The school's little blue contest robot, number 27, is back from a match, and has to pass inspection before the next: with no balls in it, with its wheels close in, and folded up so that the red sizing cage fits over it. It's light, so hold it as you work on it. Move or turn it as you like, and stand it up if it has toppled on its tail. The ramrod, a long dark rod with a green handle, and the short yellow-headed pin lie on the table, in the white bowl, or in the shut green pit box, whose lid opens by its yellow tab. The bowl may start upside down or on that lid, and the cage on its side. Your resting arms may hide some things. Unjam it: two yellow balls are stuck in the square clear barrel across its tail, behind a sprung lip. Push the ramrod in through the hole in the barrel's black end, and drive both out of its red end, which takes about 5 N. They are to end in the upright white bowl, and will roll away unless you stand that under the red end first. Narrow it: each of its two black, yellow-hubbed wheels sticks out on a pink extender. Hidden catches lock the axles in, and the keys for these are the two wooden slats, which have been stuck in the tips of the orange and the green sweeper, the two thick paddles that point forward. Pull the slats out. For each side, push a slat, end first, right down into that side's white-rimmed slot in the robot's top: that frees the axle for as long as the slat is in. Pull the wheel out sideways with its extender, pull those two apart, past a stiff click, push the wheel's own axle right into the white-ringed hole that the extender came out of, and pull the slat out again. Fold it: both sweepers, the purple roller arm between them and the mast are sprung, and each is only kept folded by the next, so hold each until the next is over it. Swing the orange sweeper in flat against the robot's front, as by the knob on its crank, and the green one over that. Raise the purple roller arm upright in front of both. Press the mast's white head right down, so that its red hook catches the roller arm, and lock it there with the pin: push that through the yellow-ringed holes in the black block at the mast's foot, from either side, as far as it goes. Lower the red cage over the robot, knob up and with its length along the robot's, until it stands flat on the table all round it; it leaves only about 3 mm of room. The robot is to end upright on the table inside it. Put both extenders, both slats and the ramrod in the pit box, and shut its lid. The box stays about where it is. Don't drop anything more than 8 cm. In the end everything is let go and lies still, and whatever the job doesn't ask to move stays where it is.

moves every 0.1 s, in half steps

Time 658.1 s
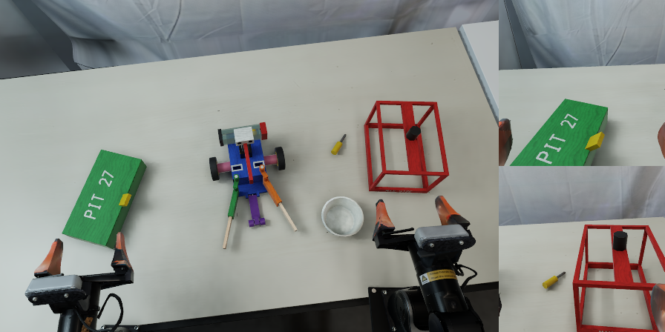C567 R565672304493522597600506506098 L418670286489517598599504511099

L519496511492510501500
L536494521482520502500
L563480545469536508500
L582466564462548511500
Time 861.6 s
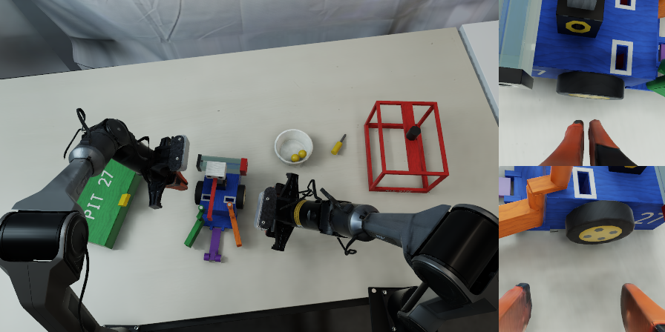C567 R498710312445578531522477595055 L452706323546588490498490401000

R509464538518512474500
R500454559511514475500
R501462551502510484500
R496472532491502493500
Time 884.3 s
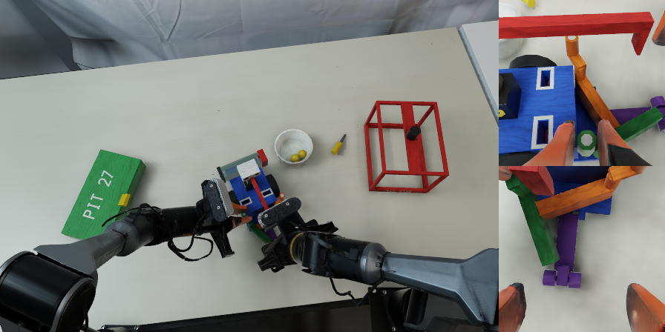C567 R509703290484595527590502544063 L489701305577559525532499405012

R475528474503538494500
R492518485503522494500
R503512492503510492500
R508508497501502492500
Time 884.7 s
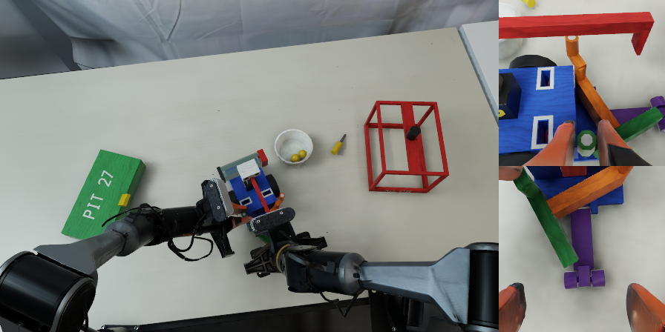C567 R505705287487595529595503532063 L489701305577559525532499405012

R510506497501500492500
R510506497501500492500
R510506497501498492500
R508506499
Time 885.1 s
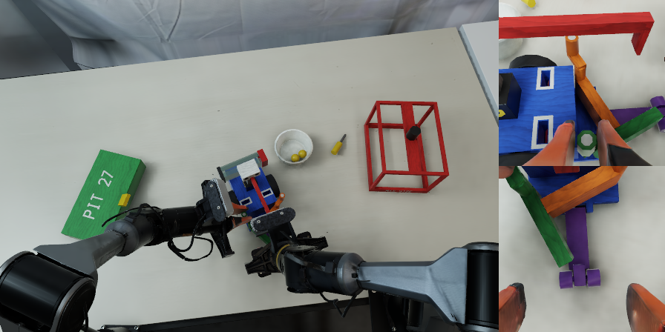C567 R506706287490595530595500532063 L489701305577559525532499405012

R504504499
hold
hold
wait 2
R500514502500498500500
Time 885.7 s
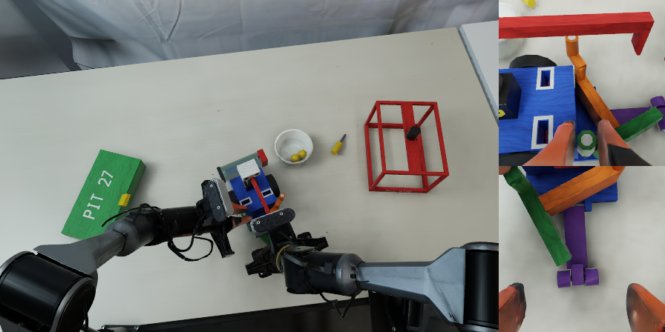C567 R506706287491595530594499533063 L489701305577559525532499405012

R499528504500494500500
R499546504500490502500
R496556501499488504500
R496550503499490504500
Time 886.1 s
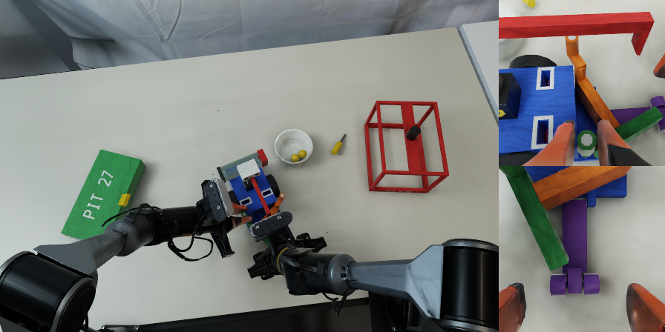C567 R507713287490595530592497539063 L489701305577559525532499405012

R496538503499494504500
R497522504
R500510502
R502504500
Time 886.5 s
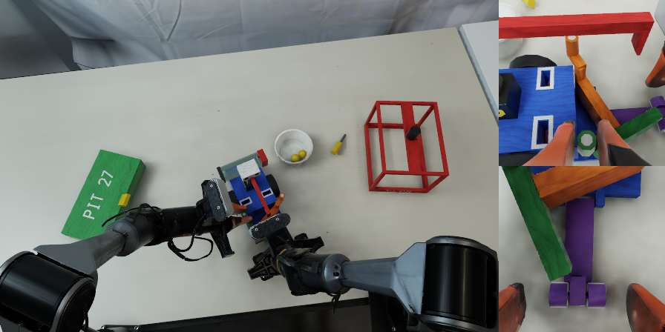C567 R506717288489595530591498541063 L489701305577559525532499405012

hold
R502504500
hold
R502502500498500502495
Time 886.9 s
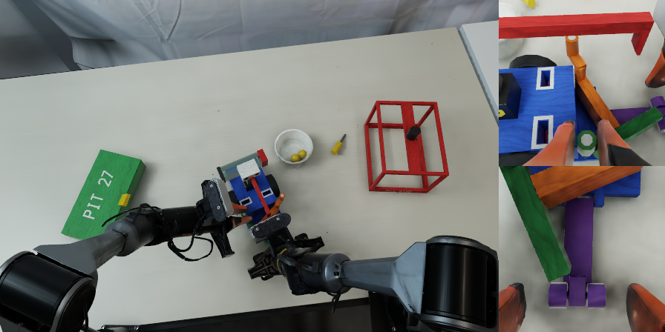C567 R506717288488595530591499541063 L489701305577559525532499405012

R502502500498500502495
R500500500500500500492
R500500498500500500492
R500500500500500500492
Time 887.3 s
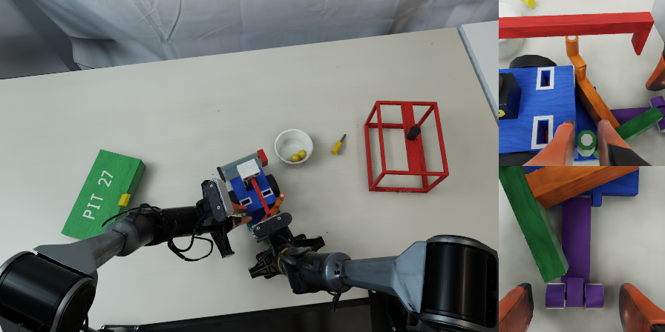C567 R506717288488595529592499540052 L489701305577559525532499405012

R500500500500500500492
R498500498500500500492
R498500498500500500492
R500498500500500500492
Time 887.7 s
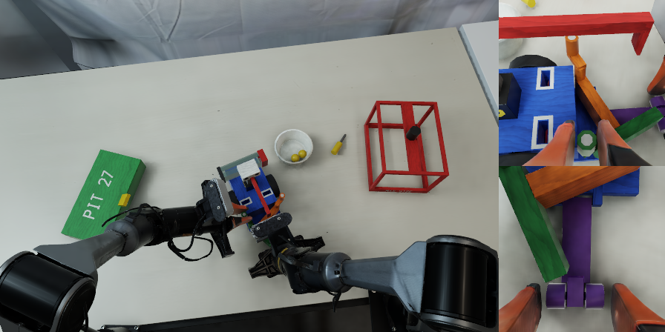C567 R506717288488595529591499540040 L489701305577559525532499405012

R500500500500500500492
R500500500500500500492
R500500500500500500495
R500500500500500500495
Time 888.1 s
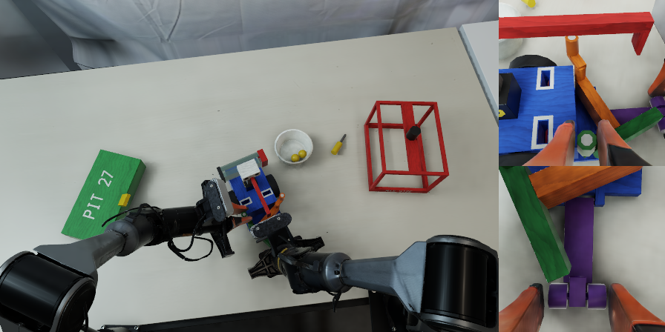C567 R506717288487595529591500541038 L489701305577559525532499405012

R500500500500500500506
hold
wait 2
R500486500502500500500
R498474502506500503500
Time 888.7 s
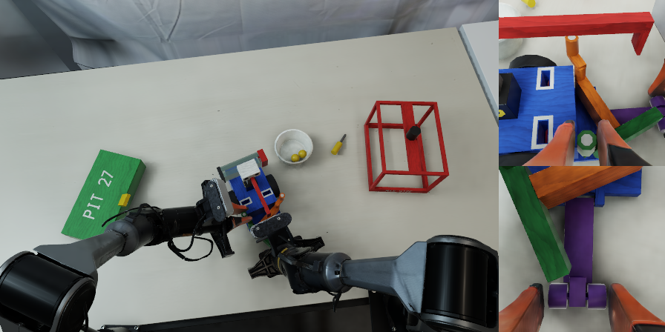C567 R506717288487595529591500541038 L489701305577559525532499405012

R494454511509500505500
R491440519513502506500
R484432532517500508500
R474424545520502513500 L498506500505502505500
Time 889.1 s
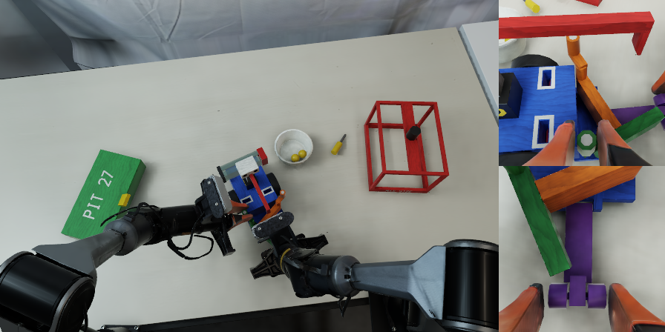C567 R508712289488594533591496542038 L489699306579556526535494407012

R461422561522502515500 L499510496507506507500
R452422574524504519500 L497514492507508509500
R447428580523504521500 L500518484507512511500
R445432581523504523500 L505520475507514511500
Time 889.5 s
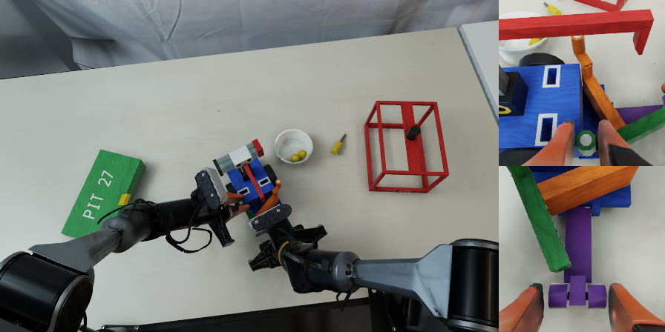C567 R507709294489591539590493543038 L487698311577555533542495409013

R445436575521504525500 L511522463505518511500
R446438571521506525500 L516522456505522511500
R450440560517508524500 L521520450505526509500
R452440554515508524500 L524520445505528509500
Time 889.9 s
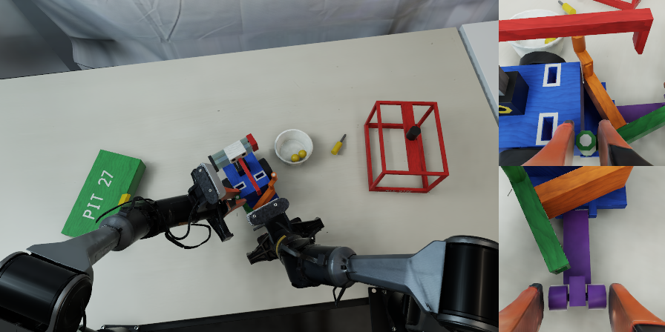C567 R506709298488590542590491544038 L485698314575556536545496411013

R453440548515506524500 L526518443503528506500
R453440548513506524500 L526518441503528506500
R453438546513508524500 L526518441503528506500
R455438546513508524500 L528518441503528506500
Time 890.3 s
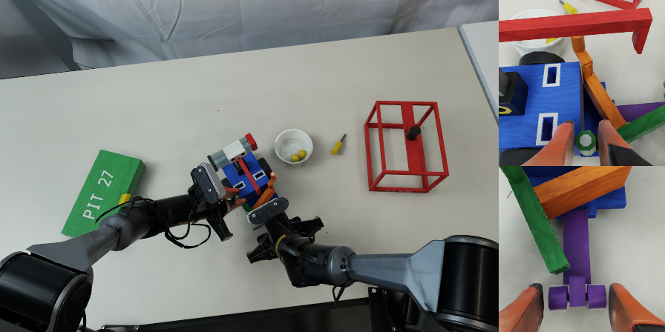C567 R505709298488590542590491544038 L485698314575556536545497411013

R455438546513508524500 L528518441503528506500
R454438544513506524500 L528518441503530506500
R463460531511506522500 L528520445501528506500
R473480521508506517500 L527520449501526506500
R483496510506504513500 L527522451501524506500
R490506503505504509500 L525522453499522506500
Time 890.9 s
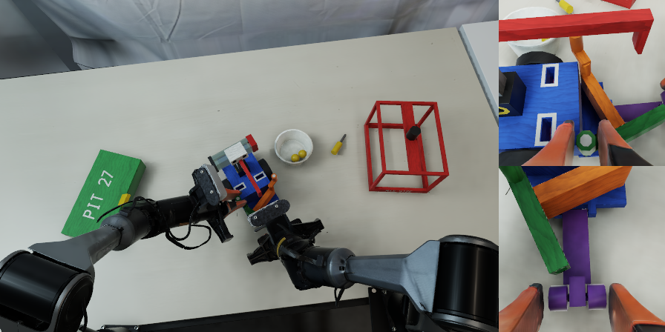C567 R506711297487589543590492543038 L486699313575557534543497410012

R488504500505502509500 L522520457497520504500
R490504501503502506500 L519516464497516504500
R492504499503500504500 L516512470500514502500
R494506497 L514510474500512502500
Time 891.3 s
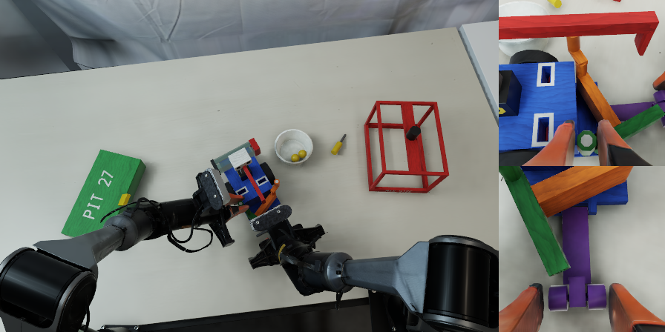C567 R506714296487589543590493542038 L487701311575558531540497408012

R496506497502498500500 L511508477500510502500
R496504499 L511506481500508500500
R498504498 L510506483498506500500
R501508496 L510504485498506500500
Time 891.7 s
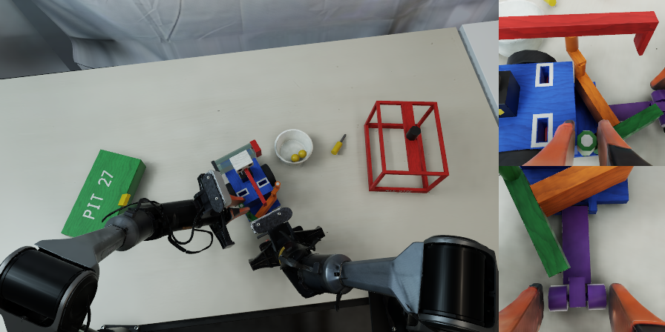C567 R506715295487589543591494542038 L487701310575558530538498408012

R504510497502496498500 L508504487
R507514495501496496500 L508504487
R507512495 L508504489
R504506497 L505504493
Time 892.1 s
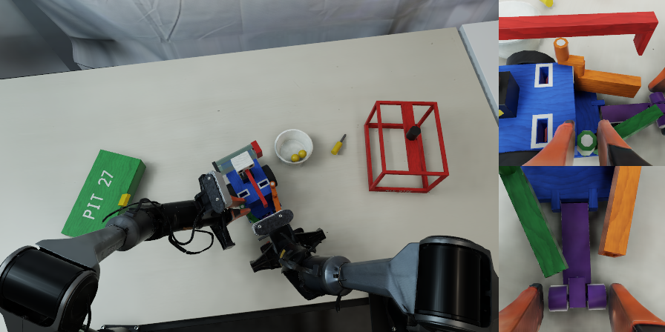C567 R507716294487589543591494541038 L488701310576558529537498407012

R502504498 L503504494
R502504498 L503504494
R502504498 L503504494
R502504498 L503504494
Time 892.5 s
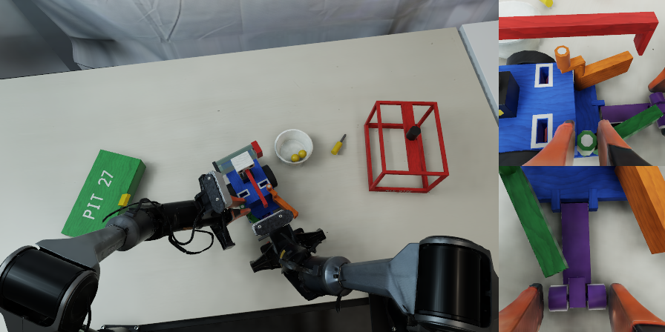C567 R507717294487589543591494541038 L488701310576558529537498407012

R502504498 L503504494
R502504500 L503502494
L503504494
R502502500500498498518 L506500499
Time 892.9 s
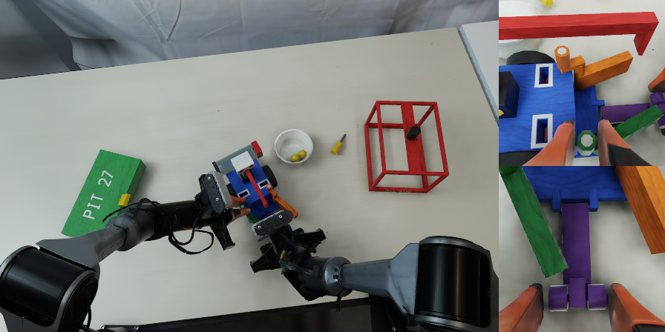C567 R507717294487589543590493542042 L488701309576558529537498407012

R502502500500498498518 L510496503
R502500500500500500510 L511494510
L508494515
R501478492 L505494521
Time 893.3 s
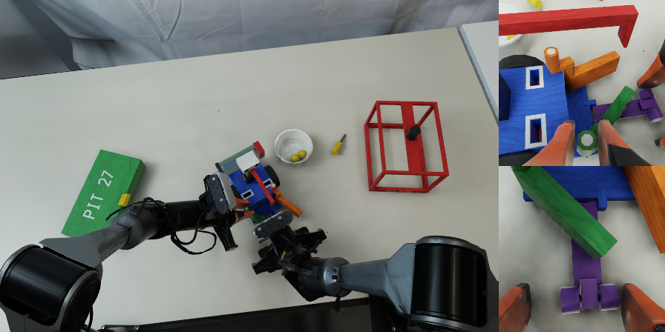C567 R508717294488589543589491544056 L490701308577558525534496406012

R500460482 L507494521502494500500
R503452480499496504500 L504494519502494500500
R504452482499492504500 L500496518502494500500
R511452493503472506500 L495496522502492500500
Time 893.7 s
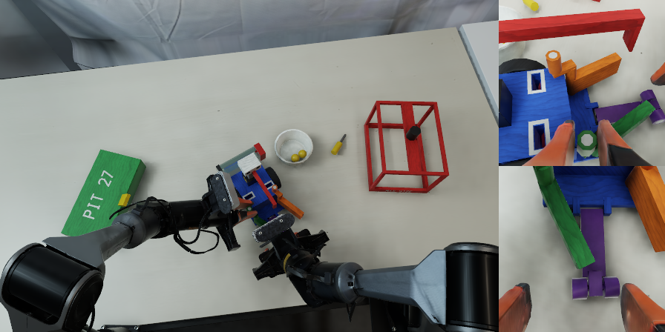C567 R508711291484589542587492549056 L491701308577558524533496406012

R520454501507454507500 L495494522502492500500
R524456515513442512495 L495496522502492502500
R519456527518436519495 L495496522502492502500
R509450556523436525492 L493496519502492500500
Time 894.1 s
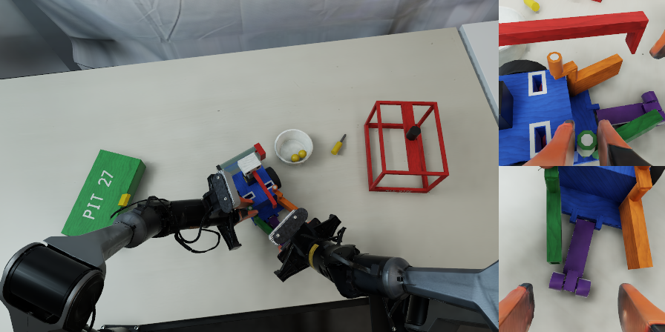C567 R513704295466585540569493572050 L492701309577559525533496406012

R502444577528438532492 L492496517502494500500
R490440602527444538492 L492496513
R485440613522446543492 L495496509
R478456588511452538494 L497496508
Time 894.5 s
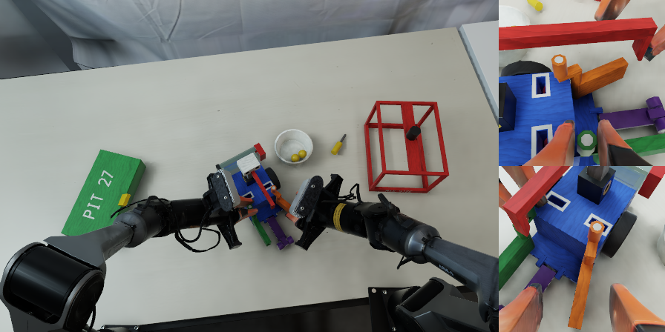C567 R513697312439571535546495589039 L492701309577559526534496406012

R473466563506456531500 L497498508
R475478533501468522500 L497498506
R479486517500474516500 L497498504
R487488510501486510500 L497498504
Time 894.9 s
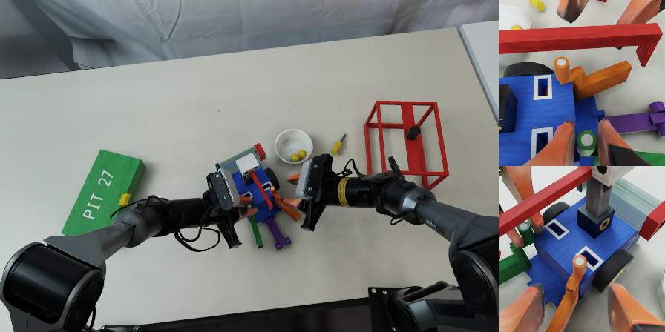C567 R510696317426564522529500596037 L491701310577559526535496406012

R491488509501494506500 L497498504
R495488507
R497488510
R497488510
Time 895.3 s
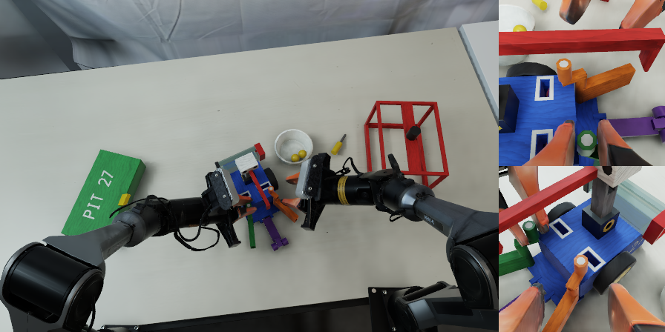C567 R509696317425563521527500596037 L491701310576559527535496407012

R497488510
R497490506
R497494504
R500496502
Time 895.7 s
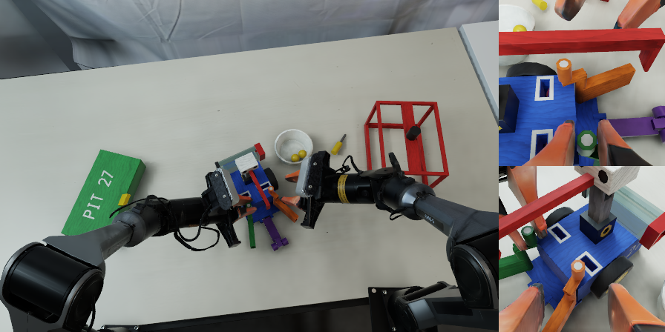C567 R509695318425562521527500596037 L491701310576559527535497407012

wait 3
R487508504
R477516507500502502500
R462526511500504502500
R456534512502506500500
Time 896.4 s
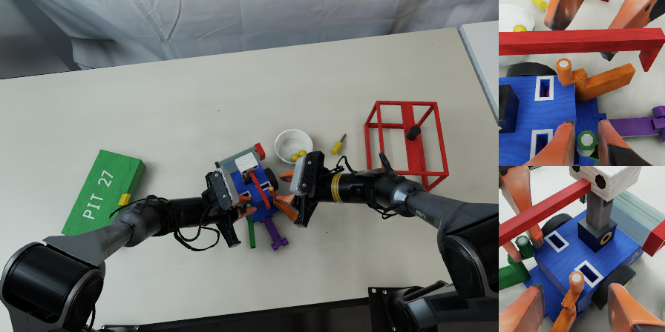C567 R505697319424561522529502596037 L491701310576559527535497407012

R462534513502506498500
R472528512503504496500
R485518508
R494510503
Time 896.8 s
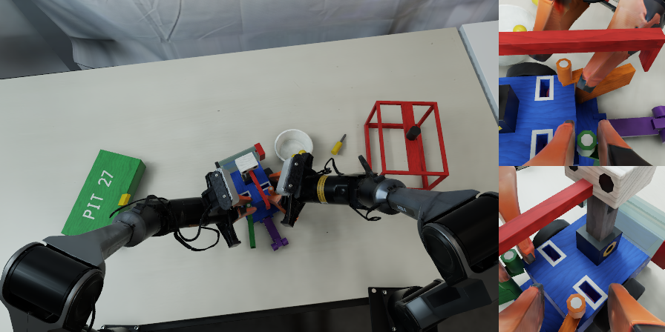C567 R500700320424560524531502595037 L491701310576559527535497407012

R498508500
R500508498
R500508500
R500506500
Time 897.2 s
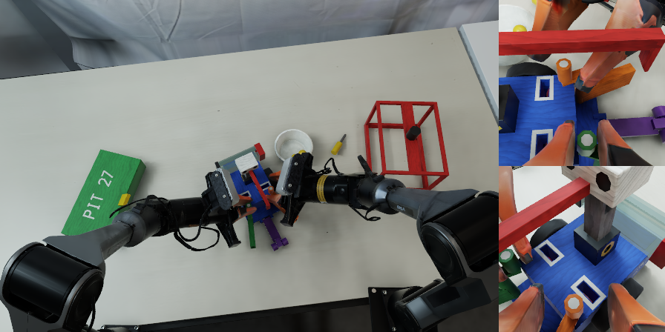C567 R500701321424561524532501595037 L491701310576559527535497406012

R502506498
hold
R500502498500500498495
R500502498500500500495
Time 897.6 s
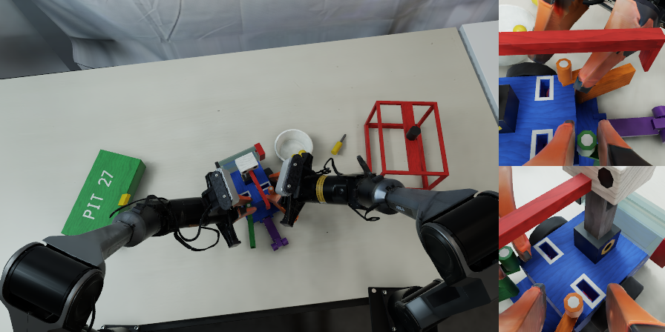C567 R500701321425562524531500595034 L491701310576559527535497406012

R500502498500500500492
R500500498500500500492
R500500498500500500492
R500500498500500500492
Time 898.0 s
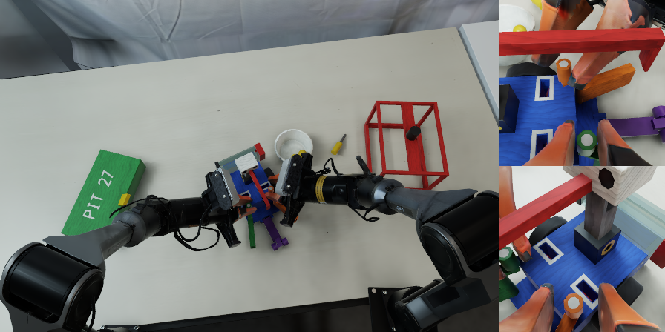C567 R500701321425561525531500595022 L491701310576559527535497406012

R500500498500500500492
R502500498500500500492
R502500498500500500493
R500500500500500500494
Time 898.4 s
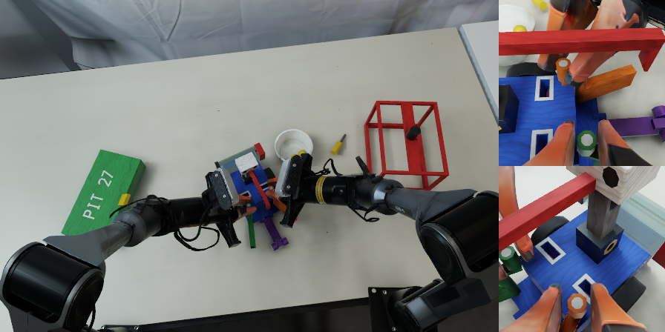C567 R500701320425562524531500595013 L491701310576559527535497406012

R500500500500500500495
R500500500500500500495
R500500500500500500495
R500500500500500500506
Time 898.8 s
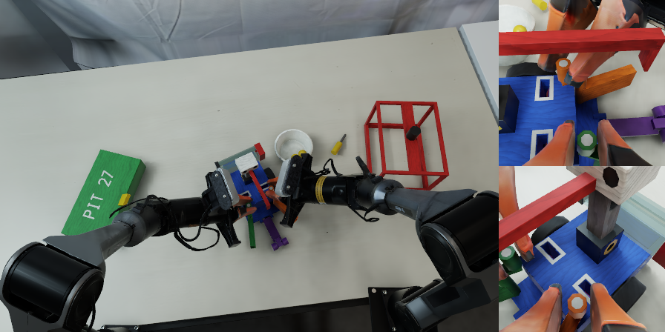C567 R500701320425562524531500595013 L491701310576559527535497406012

hold
hold
hold
R508506503498502498500 L498504498
R517510506499502496500 L496508497498500502500
